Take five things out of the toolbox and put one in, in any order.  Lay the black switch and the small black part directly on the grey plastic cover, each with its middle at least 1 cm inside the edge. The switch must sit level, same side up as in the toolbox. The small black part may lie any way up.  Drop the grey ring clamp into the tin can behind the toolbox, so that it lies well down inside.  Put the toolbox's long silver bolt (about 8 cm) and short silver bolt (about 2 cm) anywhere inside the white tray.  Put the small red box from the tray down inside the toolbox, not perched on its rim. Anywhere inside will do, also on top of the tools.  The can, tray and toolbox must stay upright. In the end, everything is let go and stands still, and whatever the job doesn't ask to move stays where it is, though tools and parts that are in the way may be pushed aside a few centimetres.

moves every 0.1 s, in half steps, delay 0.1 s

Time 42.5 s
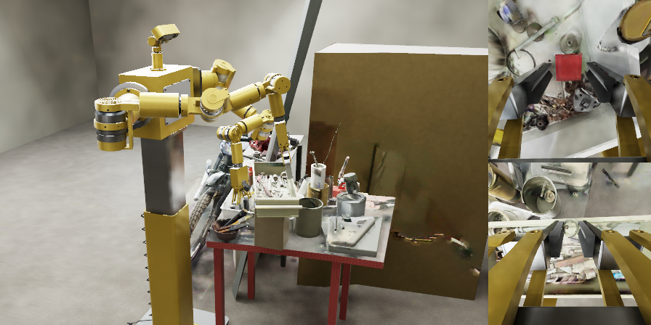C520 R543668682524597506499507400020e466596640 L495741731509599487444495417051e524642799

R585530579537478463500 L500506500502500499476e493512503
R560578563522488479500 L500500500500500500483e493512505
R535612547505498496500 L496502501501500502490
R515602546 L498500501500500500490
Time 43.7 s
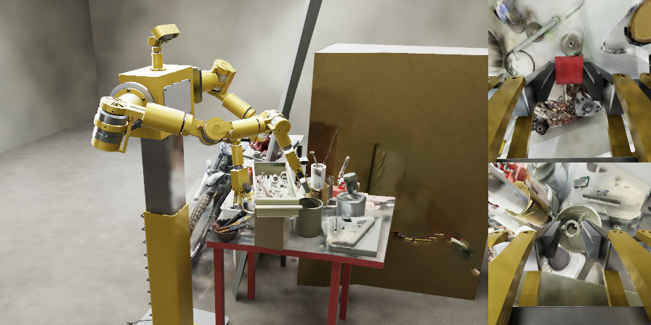C520 R562693703541587528513525404038e464615642 L495743731510599488444495417038e523644799

R500500500500500500507
hold
hold
hold
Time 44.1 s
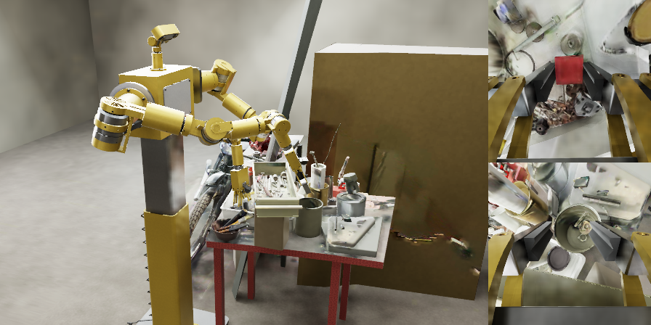C520 R562693703541587528513525404054e464615642 L495743731510599488444495417038e523644799

hold
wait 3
R497476493 L493474503
R492450484 L486450503
R491414469 L477414502
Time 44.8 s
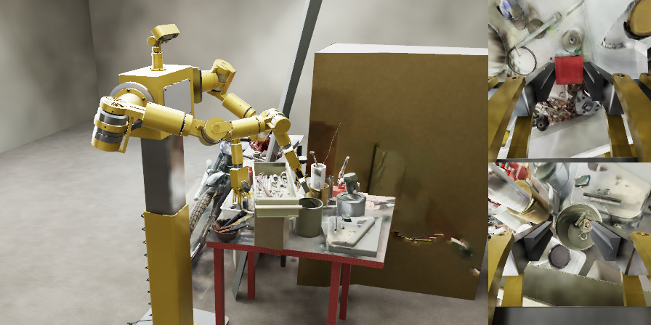C520 R560689703541587528514525404054e465614639 L494739733509599489444496417038e524642798

R489392459 L470388505
R479392433498502501500 L473370491499512498490e501460461
R470402413 L479366482501522497490e496452450
R463440388491510510500 L479366472504542499490
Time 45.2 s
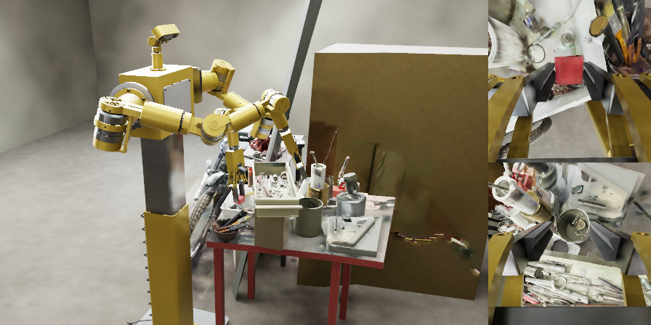C520 R554668691539588528513525404054e467610629 L488714733509599490439498421038e525632790

R453472373484516521500 L489364464507562497490
R449480374486516520500 L497360458509560495490
R449480376487516518500 L499360458507554495490
R448486372487514518500 L506364453507558495490e477396451
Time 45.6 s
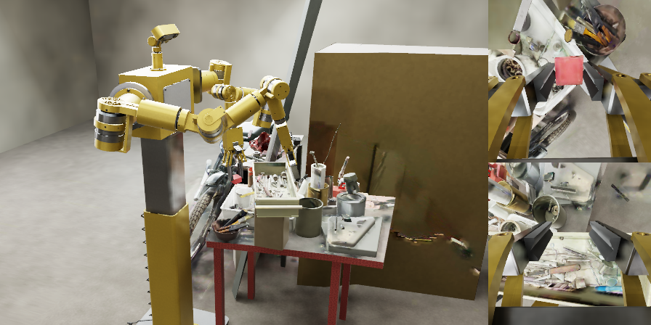C520 R544664669529594516500517401054e468605619 L486690728507600494413503451038e524615780

R448486372487514518500 L515368448509560497490e469396456
R449488374487514518500 L530402444509570495490
R451486380489514517500 L549434441505578490490
R456488395490512514500 L565464440503580490490
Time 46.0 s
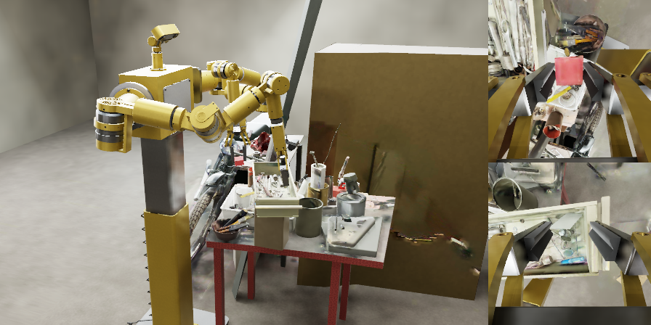C520 R532662643517598505489507401054e467602609 L491668718508600496400508503038e520597773

R463490411492510512500 L575482438503582490490
R474492437495508508500 L583494437505582490490
R483494455496506506500 L587498436505582490490
R490498478 L588498437503582490490
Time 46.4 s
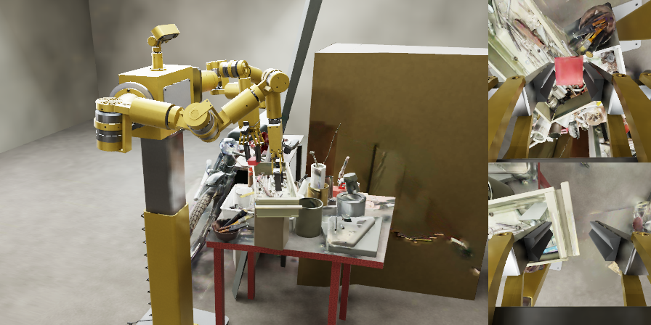C520 R525660628509600499483501401054e465599602 L507665705512599493424514564038e518592771

R498498494 L588498437503582490490
L581500442505580490490
L570502448505580490490
L557530458502556495490
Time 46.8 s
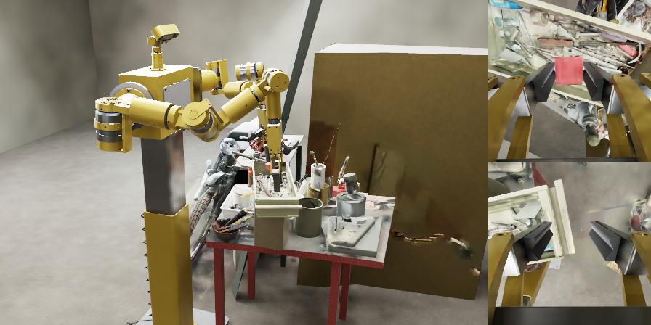C520 R525660626508600499482500402054e465598601 L525665692513598487481515597038e514591768

L550560462501530497490
L527582481502512499490
L505588496
L498570501
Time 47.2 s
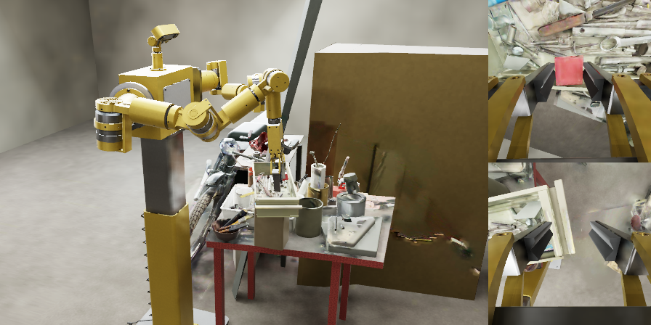C520 R525660626509600499482500402054e465598601 L533676685512598485502515599038e509595765

L499550503e508518505
L499526503e506502504
L506508504
hold
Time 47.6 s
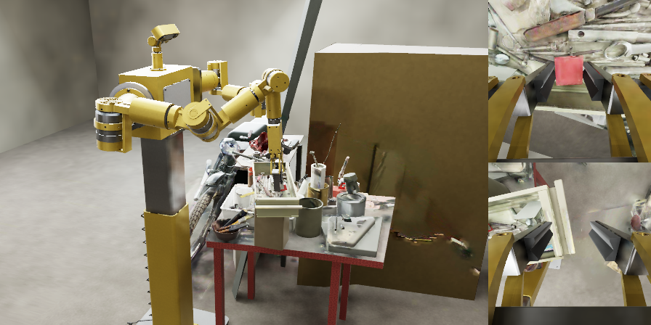C520 R525660626509600499482500402054e465598601 L533685686512598486502514599038e511600765

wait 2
L501502502
L500504500
L500504500
L500504500
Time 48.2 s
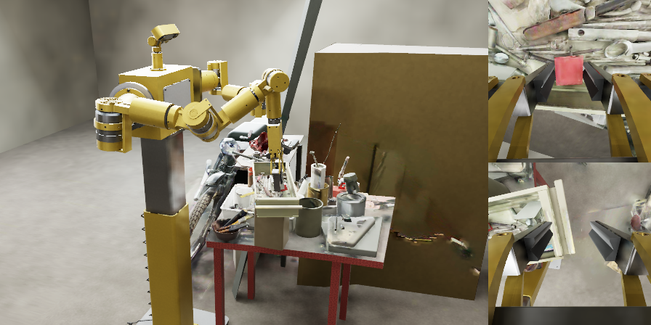C520 R525660626509600499482500402054e465598601 L533685686512598485502515599038e511600765

L500506500
L500506500
L500500500
L500500500
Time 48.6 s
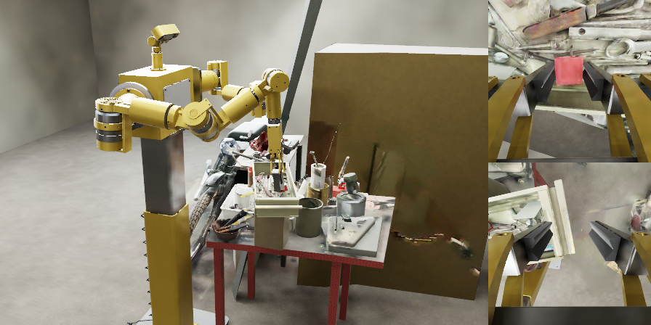C520 R525660626509600499482500402054e465598601 L533686685512598485502515599038e511600765

hold
hold
L500500500500500500514
L500500500500500500512
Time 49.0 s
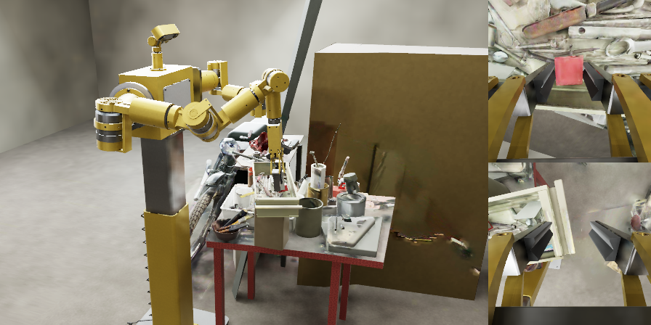C520 R525660626509600499482500402054e465598601 L533686686512598485502515599039e511600765

L500500500500500500510
hold
hold
hold
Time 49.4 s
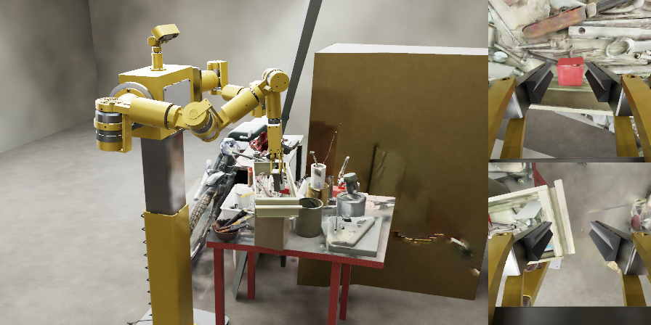C520 R525660626509600499482500402054e465598601 L533686686512598485502515599048e511600765

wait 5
L497476503
L495454508
L495452534506502493487
L500462562514502486487
L503484576518504485473
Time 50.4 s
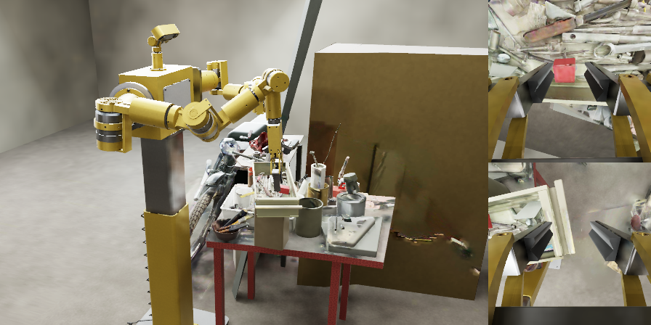C520 R525660626509600499482500402054e465598601 L531679691514598489502511599041e513596767

L502502580520504484482
L503518576512502491480
L499526566503502497491
L501526555500500500492
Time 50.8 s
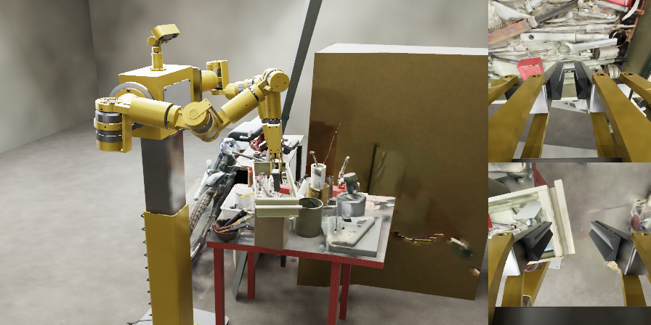C520 R525660626509600499482500402054e465598601 L531680708523597498505501600008e520597773

L500522540
L501510521
L501504508
hold
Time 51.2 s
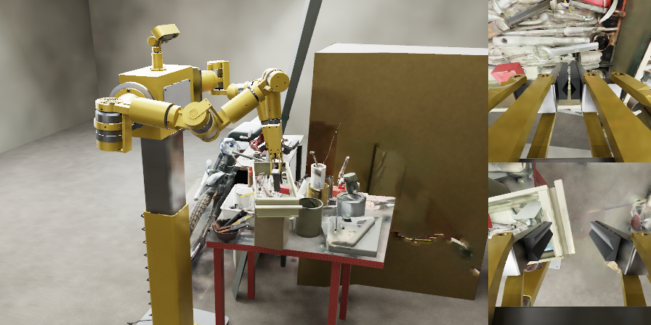C520 R525660626509600499482500402054e465598601 L531683713523597498505501600003e525599779

hold
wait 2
L501506497
L501514497
L501516497
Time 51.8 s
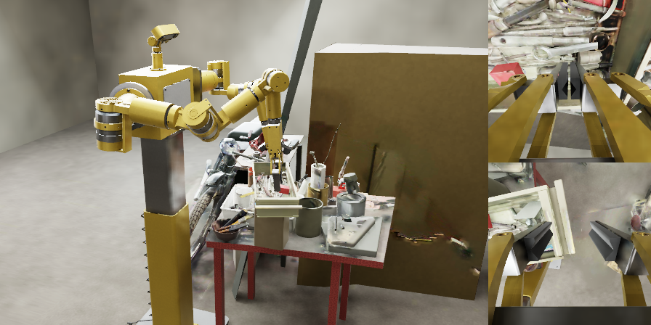C520 R525660626509600499482500402054e465598601 L531684713523597498505500600003e526600779

L500516500
L500512500
L500508500
L498504501500500500509
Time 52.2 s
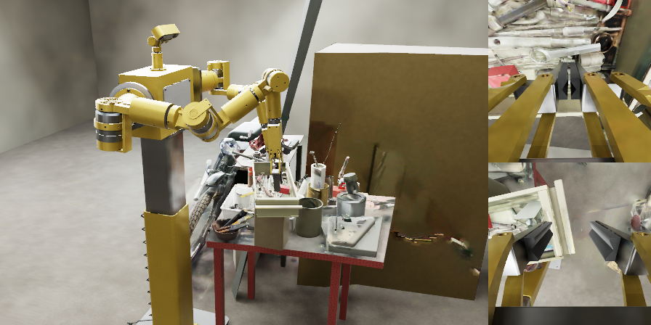C520 R525660626509600499482500402054e465598601 L532687713523597499504500600003e525601779

L498502501500500500509
L496502500501500502517
L495502498500500504512
L492504496499502509517
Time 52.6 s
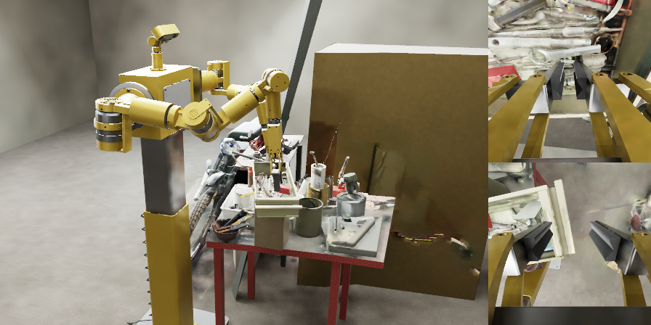C520 R525660626509600499482500402054e465598601 L531687713522597499504500600016e525602779

L491506499500500513512
L496504500501498515508
L500502500502500516500
L502502499500500517500
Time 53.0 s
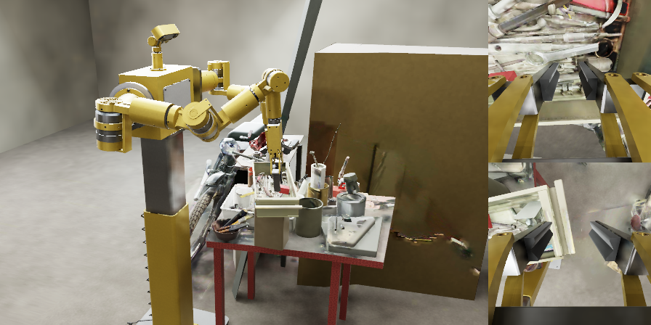C520 R525660626509600499482500402054e465598601 L530688713513599499505500600029e526602779

L504504499500498517500
L502502499501498508500
hold
hold
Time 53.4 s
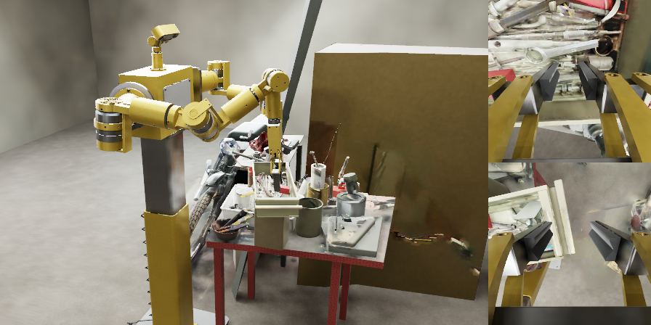C520 R525660626509600499482500402054e465598601 L531689713504600500504500600030e526602779

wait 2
L500502500
L500504500
L500506500
L500506500
L500506500
L500506500
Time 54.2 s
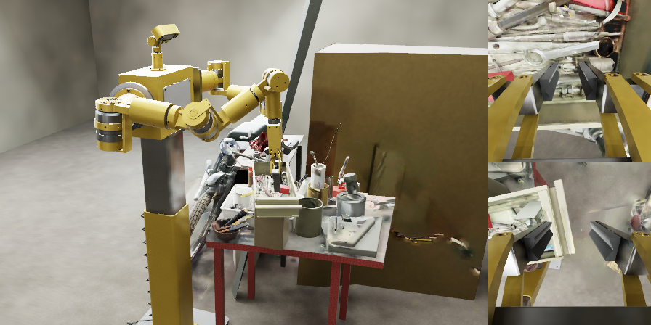C520 R525660626509600499482500402054e465598601 L531689713504600500504500600030e526603779

L498506501
L497504499
L499504498
L500506500
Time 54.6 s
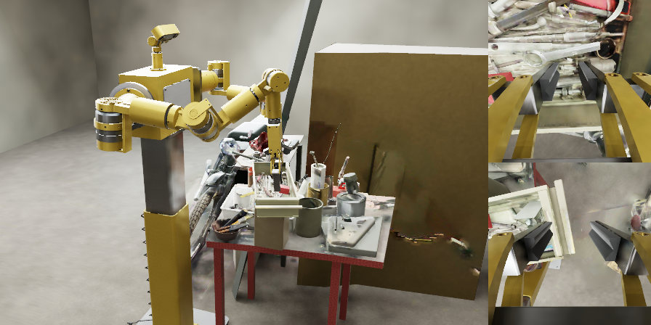C520 R525660626509600499482500402054e465598601 L530690713504600500504500600030e526603779

L500500500
L500500500
L500500500
L500498500
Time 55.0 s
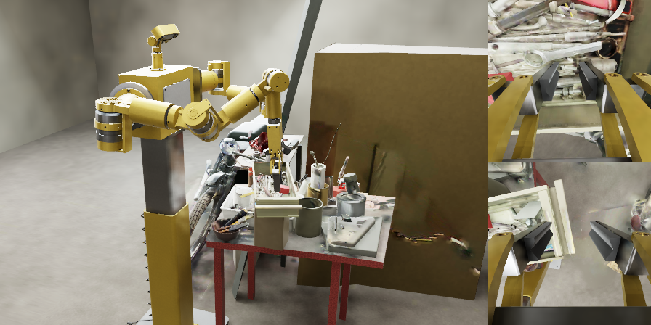C520 R525660626509600499482500402054e465598601 L530690713504600500504500600030e526603779

L498496501
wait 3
L500500500500500500495
L501500502500500500495
L500500500500500500495
